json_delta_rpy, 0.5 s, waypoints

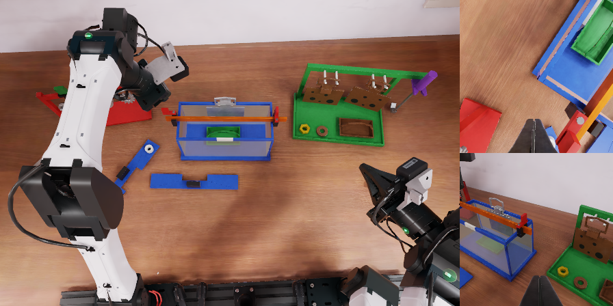R 233 -238 252, 85 49 -21, 50 -87 0, 0. L 457 175 178, 19 -29 -94, -85 -53 -2, 0. Camera 72 27 797, 35 -1 -94, -4 -100 0

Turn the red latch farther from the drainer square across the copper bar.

{"right": {"position": {"x": -0.2, "y": -0.2, "z": 0.5}, "rotation": {"roll": 0.0, "pitch": -0.3, "yaw": 0.0}}, "left": {"position": {"x": -34.5, "y": -1.0, "z": -12.9}, "rotation": {"roll": 1.0, "pitch": 0.0, "yaw": 0.0}}}
